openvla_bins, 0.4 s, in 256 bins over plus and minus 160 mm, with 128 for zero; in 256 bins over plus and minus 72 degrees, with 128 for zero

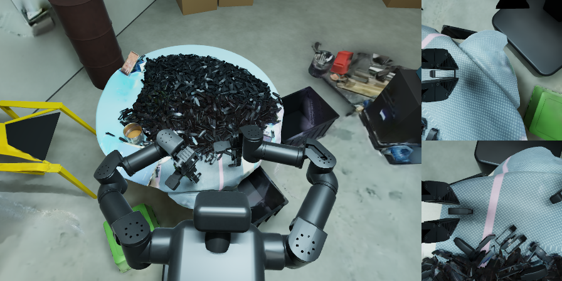R 126 108 1260, -2 54 84, -24 -82 52, 26. L -84 191 1205, 17 46 87, -76 -50 42, 15. Camera 1174, 2 -53 -85

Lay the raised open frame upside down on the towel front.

128 128 128 128 128 128 62 189 131 84 94 138 86 0
